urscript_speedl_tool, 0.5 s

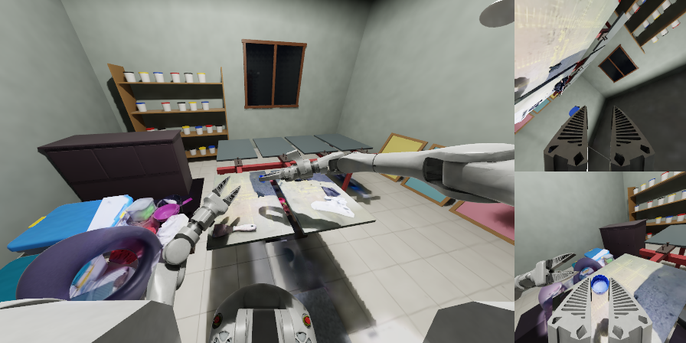R 31 398 621, -89 38 24, 35 25 90, 41. L -115 394 566, 43 -17 89, -68 -70 20, 59. Base. Camera 590, 0 50 86, 100 0 0

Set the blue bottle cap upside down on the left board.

speedl(in_tool([0.069, -0.071, 0.057, 0.24, 0.09, -0.03]), a=5) # right
rq_move(185) # right
speedl(in_tool([-0.033, -0.011, -0.003, -0.15, -0.15, -0.28]), a=5) # left
rq_move(132) # left
set_base([0.000, 0.000, 0.000])
